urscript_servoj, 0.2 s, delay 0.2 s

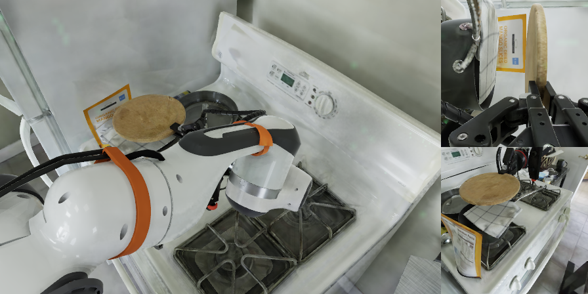R joints -19 28 16 -99 70 83 -36, 587 210 206, -21 97 -8, 2 9 100, 11. Camera 288 -301 791, 44 51 -74, 76 -65 0
servoj([-0.3296, 0.4916, 0.2712, -1.7218, 1.2290, 1.4507, -0.6269])
rq_move(224)

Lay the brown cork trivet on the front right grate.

servoj([-0.3328, 0.4988, 0.2687, -1.7115, 1.2229, 1.4422, -0.6256])
rq_move(255)
